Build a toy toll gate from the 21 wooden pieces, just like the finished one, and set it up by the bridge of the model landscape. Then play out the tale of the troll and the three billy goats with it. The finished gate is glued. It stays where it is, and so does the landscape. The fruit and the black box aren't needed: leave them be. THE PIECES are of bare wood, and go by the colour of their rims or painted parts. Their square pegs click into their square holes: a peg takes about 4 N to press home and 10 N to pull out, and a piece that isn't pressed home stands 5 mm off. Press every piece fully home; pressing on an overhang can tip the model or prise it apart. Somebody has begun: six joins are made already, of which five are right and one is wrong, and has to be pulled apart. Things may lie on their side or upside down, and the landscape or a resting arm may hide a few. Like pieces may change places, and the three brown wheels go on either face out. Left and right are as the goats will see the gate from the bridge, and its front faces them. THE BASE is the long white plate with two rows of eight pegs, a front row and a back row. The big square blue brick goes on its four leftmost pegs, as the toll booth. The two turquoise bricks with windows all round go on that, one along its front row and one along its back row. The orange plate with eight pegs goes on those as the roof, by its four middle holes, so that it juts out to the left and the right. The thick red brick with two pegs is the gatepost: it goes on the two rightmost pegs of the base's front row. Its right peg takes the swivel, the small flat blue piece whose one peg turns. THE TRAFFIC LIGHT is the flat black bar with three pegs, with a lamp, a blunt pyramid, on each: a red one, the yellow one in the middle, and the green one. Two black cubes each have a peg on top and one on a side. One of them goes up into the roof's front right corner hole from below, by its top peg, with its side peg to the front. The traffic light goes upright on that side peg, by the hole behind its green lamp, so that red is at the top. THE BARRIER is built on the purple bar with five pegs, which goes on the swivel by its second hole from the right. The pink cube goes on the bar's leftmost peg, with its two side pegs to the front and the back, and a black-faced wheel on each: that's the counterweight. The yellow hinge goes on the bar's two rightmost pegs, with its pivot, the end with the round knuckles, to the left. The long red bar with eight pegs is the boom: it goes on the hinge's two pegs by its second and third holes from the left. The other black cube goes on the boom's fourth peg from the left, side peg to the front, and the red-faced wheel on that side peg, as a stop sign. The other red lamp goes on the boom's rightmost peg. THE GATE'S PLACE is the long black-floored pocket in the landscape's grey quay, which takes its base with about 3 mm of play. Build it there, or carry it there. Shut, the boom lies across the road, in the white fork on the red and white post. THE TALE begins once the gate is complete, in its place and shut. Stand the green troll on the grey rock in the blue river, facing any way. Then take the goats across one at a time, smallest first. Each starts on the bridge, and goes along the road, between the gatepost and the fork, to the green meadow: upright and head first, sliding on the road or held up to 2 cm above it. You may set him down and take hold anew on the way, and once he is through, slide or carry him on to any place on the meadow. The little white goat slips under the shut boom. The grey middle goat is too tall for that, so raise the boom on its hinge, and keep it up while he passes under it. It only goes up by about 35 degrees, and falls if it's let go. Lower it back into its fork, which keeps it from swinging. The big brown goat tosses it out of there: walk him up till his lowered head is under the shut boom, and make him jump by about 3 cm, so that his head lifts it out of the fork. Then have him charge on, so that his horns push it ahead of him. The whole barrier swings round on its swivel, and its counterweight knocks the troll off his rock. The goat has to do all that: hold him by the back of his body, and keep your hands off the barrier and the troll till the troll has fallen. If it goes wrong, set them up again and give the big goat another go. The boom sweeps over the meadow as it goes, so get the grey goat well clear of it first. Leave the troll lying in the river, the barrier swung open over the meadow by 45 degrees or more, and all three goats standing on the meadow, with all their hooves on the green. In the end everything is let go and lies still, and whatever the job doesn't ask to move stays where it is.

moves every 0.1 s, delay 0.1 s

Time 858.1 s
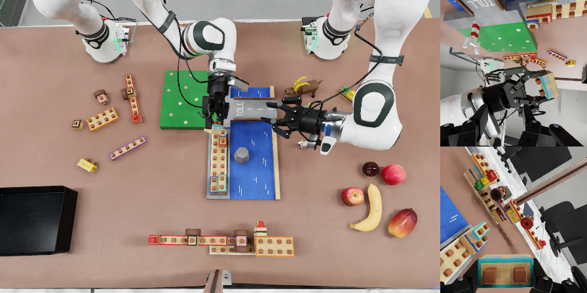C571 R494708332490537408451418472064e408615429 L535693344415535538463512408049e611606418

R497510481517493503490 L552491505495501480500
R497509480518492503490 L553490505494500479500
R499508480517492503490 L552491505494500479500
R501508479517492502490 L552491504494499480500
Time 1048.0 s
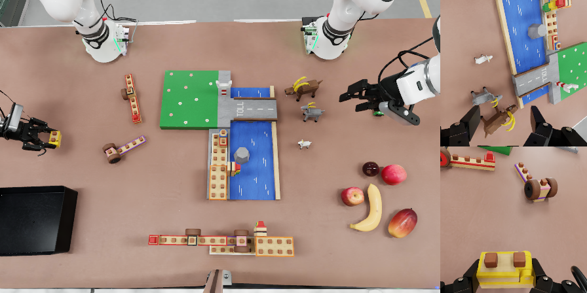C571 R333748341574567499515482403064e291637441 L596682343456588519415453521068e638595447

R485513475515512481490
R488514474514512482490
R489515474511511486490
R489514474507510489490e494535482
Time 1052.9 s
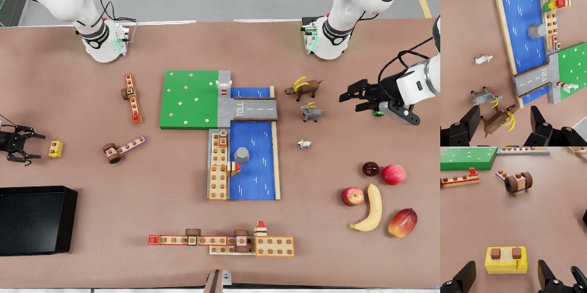C571 R321749333580560500501499400080e289647434 L596682343456588519415453521068e638595447

R502485509502500531510
R502486509502500531510
R501487507501500531509
R500488505500500531500
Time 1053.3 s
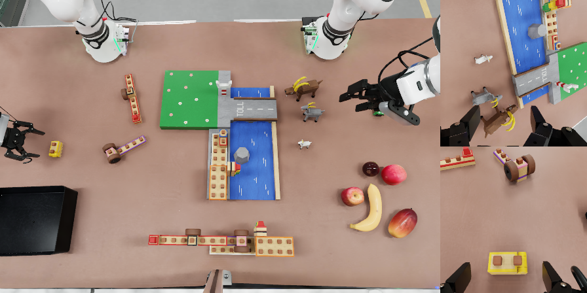C571 R324745334562579501502499400089e299629434 L596682343456588519415453521068e638595447

R500487504500500531500
R500486503500501531500
R501487501500501532500e573450491
R501488500499501532500e575456490
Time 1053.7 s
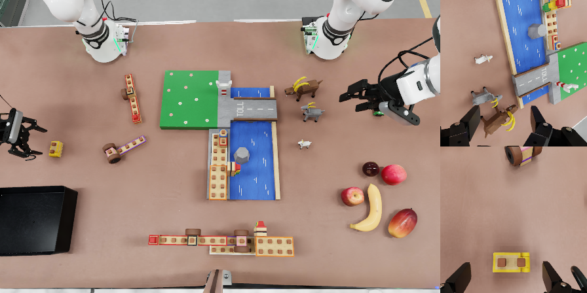C571 R327742335539592501502500400089e313615433 L596682343456588519415453521068e638595447

R498495499499500531500
R493500497498500529500
R489500496498501521500
R489501493497501514500
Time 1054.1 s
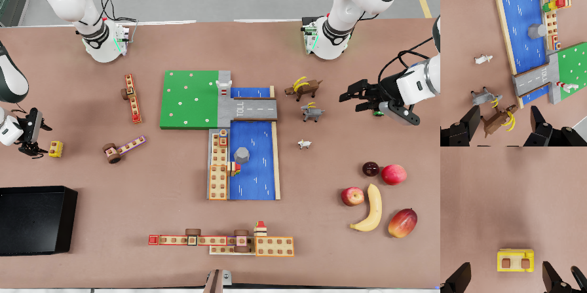C571 R330743337513599503503502400089e327606430 L596682343456588519415453521068e638595447

R487501491497501509500
R487502490497501507500
R490503489497501506500
R494503488497501505500
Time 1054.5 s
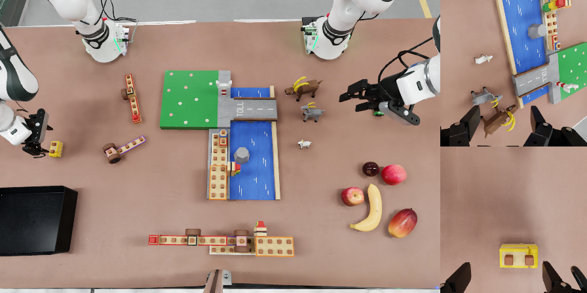C571 R328745338505600503503503400089e331605429 L596682343456588519415453521068e638595447

R496504487496501505500
R497502486496501504500
R497500486497501502500
R497498487497501502500
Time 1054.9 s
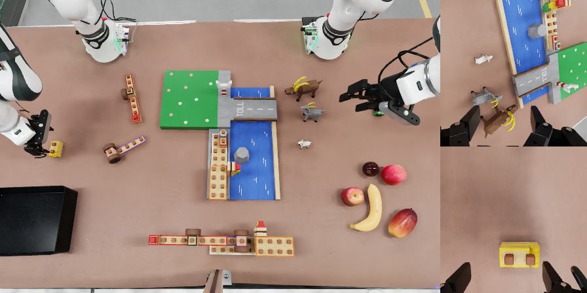C571 R327747338501600503502503400089e331606428 L596682343456588519415453521068e638595447

R497497486497501501500
R497497486497501501500
R497497486497501501500
R497497487
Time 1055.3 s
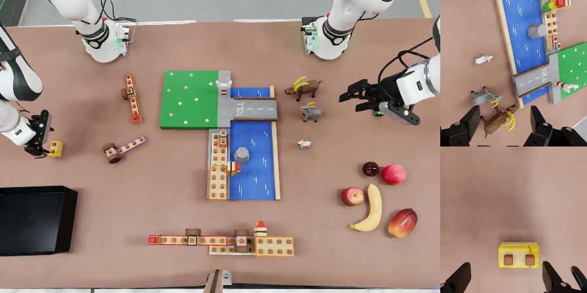C571 R327748338501600502502502400089e331606428 L596682343456588519415453521068e638595447

R497497490
R498497493
R499499497
hold
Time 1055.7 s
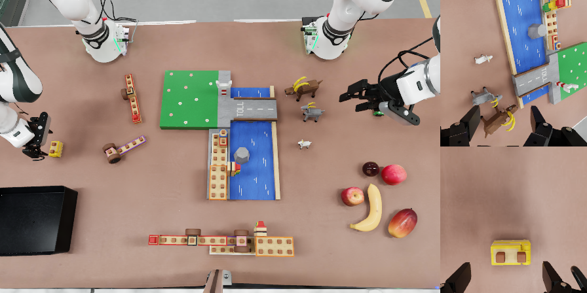C571 R327747335500600500502500400089e332606427 L596682343456588519415453521068e638595447

hold
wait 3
R500511500
R500519499
R500524498
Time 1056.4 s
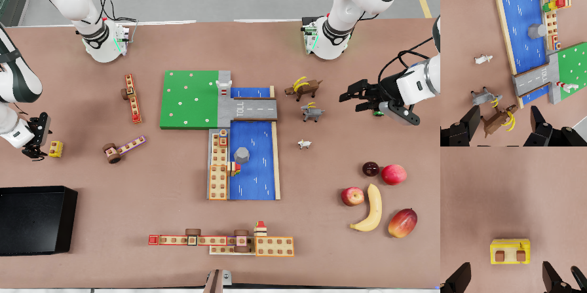C571 R326747335499600500502500400089e331606426 L596682343456588519415453521068e638595447

R502524496
R502521495
R501516495
R501512495
